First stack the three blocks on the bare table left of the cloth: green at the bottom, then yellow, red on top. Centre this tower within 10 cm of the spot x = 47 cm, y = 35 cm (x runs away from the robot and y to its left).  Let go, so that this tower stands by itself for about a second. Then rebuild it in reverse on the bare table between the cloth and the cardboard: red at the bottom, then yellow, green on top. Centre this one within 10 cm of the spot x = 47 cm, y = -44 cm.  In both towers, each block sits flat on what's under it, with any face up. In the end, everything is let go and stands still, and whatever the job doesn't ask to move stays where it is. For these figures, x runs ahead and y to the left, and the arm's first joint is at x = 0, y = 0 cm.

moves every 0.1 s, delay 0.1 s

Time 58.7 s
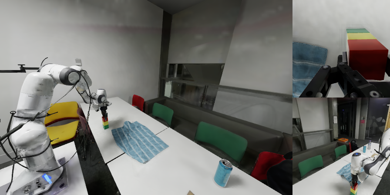C518 R386650492500600500433500574061e373517396

R500500499500500500522
R500500499500500500513
hold
hold
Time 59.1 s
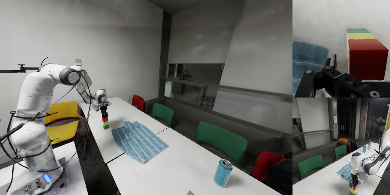C518 R386650492500600500433500574088e373517396

hold
R500499499
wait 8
R500499499500500500460
R500499499500500500460
R500499499500500500460
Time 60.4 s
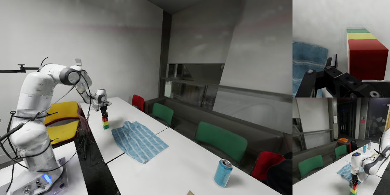C518 R386650492500600500433500574080e373517396

R500499499500500500460
R500499499500500500460
R500498499500500500460
R500499499500500500460
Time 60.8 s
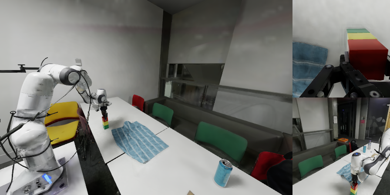C518 R386650492500600500433500574050e373517396

R500498499500500500460
R500484499500500500460
R500470499
R505462493
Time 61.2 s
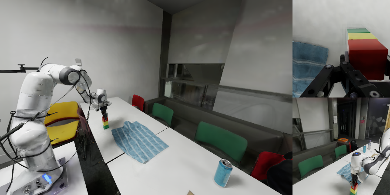C518 R387648492501600500433501574050e373516395

R510459487
R518469477
R523480469
R526493462500498503490
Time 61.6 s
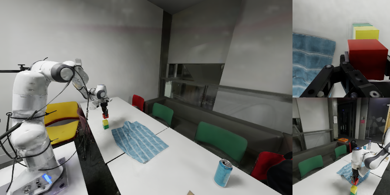C518 R391637489502600500434502575050e369512389

R527500460500498503490
R526503461
R527504463
R528504464502498501490
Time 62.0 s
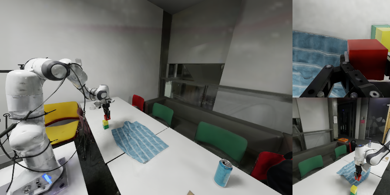C518 R400637477501600497434502575050e368509383

R527505467503498501490
R528505467504498501490
R529505467504499501490
R529505468504499500490
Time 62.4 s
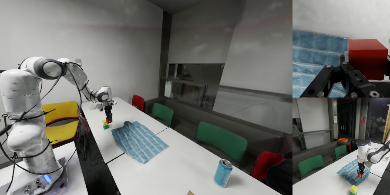C518 R409638466500600497434502575050e368508379

R529505468504498500490
R529505468504498500490
R528505469503498500490
R530504468503498500490
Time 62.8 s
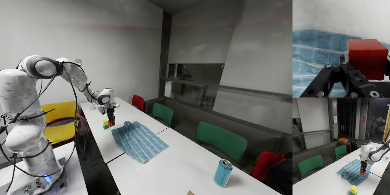C518 R419640455500600497434502575050e367507375

R530505468503498500490
R530505470504498500490
R530505469504498500490
R531505469504498500490
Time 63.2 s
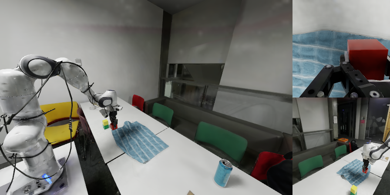C518 R428641445500600497434502575050e368506373

R530505470504498500490
R531505470503499500490
R531506469503499500490
R531506471503498499490
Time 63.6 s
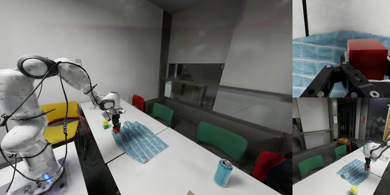C518 R436642435499600497434502575050e370506371

R532507470503498499490
R533508470503498499490
R533509471503498499490
R534510471503498500490
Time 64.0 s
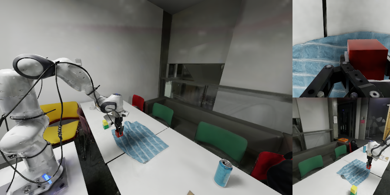C518 R446643423500600497434502575050e372506369

R535512471503498500490
R536512472503498500490
R538512473503498499490
R540511474503498499490
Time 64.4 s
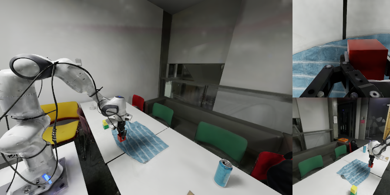C518 R454644412499600497434502575050e374506367

R540511475503498499490
R542512474503498500490
R543512473503498500490
R542512474502498500490
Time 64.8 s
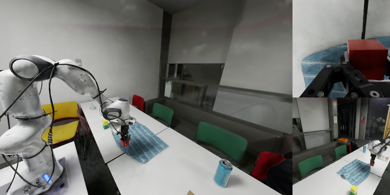C518 R463645402500600498434501575050e379508366

R543513473
R543513473
R542513473
R542513472
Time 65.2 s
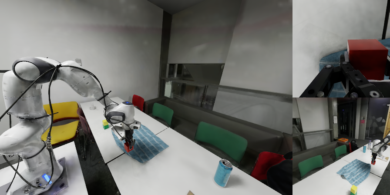C518 R473647392500600498434501575050e384510365

R542513471
R541512471
R541512470
R542513469
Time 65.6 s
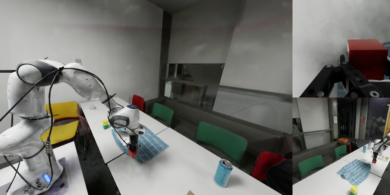C518 R482648382500600498434502575050e390512364

R541513471
R542514470
R542515470
R541515470
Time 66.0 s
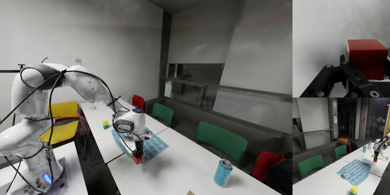C518 R492650371500600498434502575050e397516362

R541519471
R541522471
R538530474
R536536476
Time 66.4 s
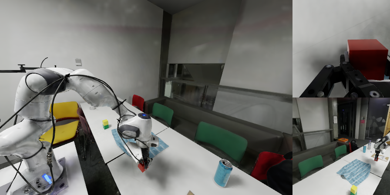C518 R501652362500600498434502575050e403520360

R530542482
R525543489
R521541494
R519530498502498498490
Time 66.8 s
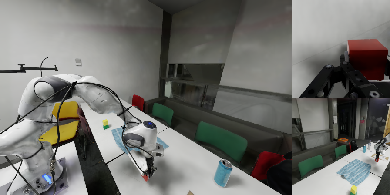C518 R506661355498600498434500575050e411527358

R517526500502498498490
R515522501502498497490
R513521501502499497490
R512521501502499497490
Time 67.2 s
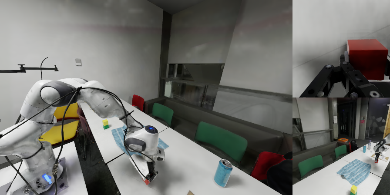C518 R507667355498600498434500575050e415531358

R512521501502499498490
R512520501502498498490
R512520501502498498490
R512519501502498497490
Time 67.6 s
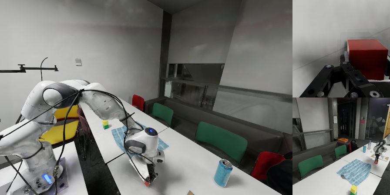C518 R507670355498600498434500575050e416532358

R512516501503499497490
R511513502503499497490
R511511502502499498490
R511509502502498498490
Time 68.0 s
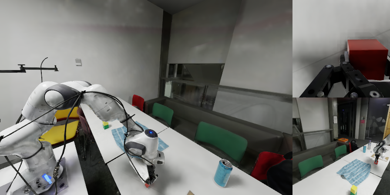C518 R507673355498600498434500575050e417534358

R511509502502498498490
R510509502502498498490
R509509502502499498490
R506508501
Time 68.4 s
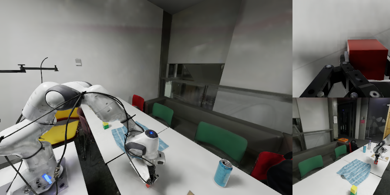C518 R509673355499600499433500575050e418534358

R504505501
R501504501
R500504501
R499504501
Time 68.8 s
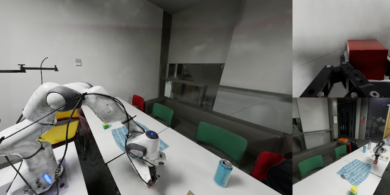C518 R510674355500600500433500574050e418535358

R499504501
R499504501
R499504501
R499504501
R499504501
R499504501
R499504501
R499504501500500500538
R499504501500500500538
R499504501500500500538
R499502500500500500531
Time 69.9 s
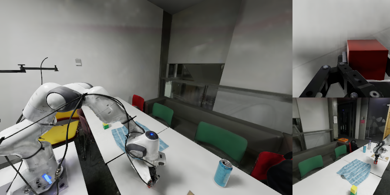C518 R510675355500600500433500574061e419536358

R500482499500500500522
R501463499500500500513
R497450502
R489443505
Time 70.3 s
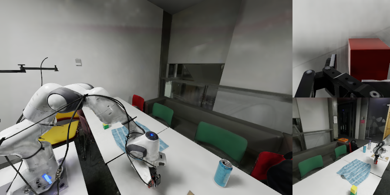C518 R512674355501600500433501574088e419536358

R477446514
R467454522
R456465529499500503500
R449474534498501503500
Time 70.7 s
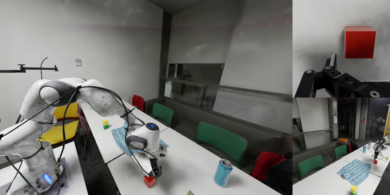C518 R511662359502600502432501573088e413529358

R448479534498502503500
R448482533498502502500
R449483531498503501500
R451484529498503500500
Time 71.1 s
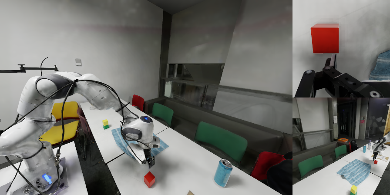C518 R501658371500600502431498573088e407523362

R451484528497502500500
R452484529497502500500
R453484528497502499500
R453485528497502499500
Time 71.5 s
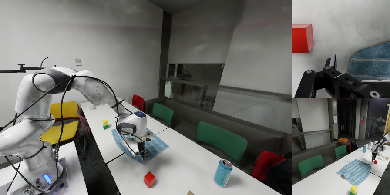C518 R491657382499600503432497573088e401519365

R453485528497502499500
R454486526497502499500
R454486526497502499500
R454486526497502499500
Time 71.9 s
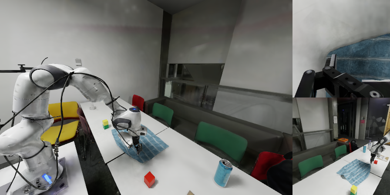C518 R481655393499600503432497573088e395515367

R455486525497502499500
R455486525497501499500
R455486525497501498500
R456487524497502498500
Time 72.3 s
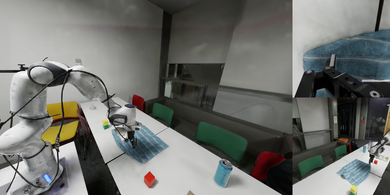C518 R471654404498600503432497573088e390513369

R456487525497502498500
R456487525497502498500
R458487524497502498500
R458488523497502498500
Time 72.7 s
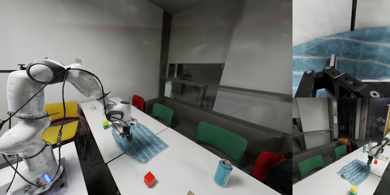C518 R461652415498600503432497573088e384511371

R458488523497502498500
R459488522497501498500
R459488522497501498500
R459489522497502498500
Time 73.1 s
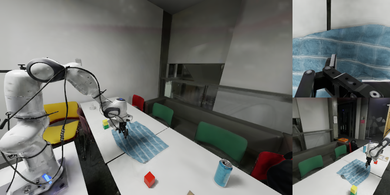C518 R451650426498600503432497573088e380509373

R460489521497502498500
R460489521497502498500
R460489521496502498500
R461489519496502498500
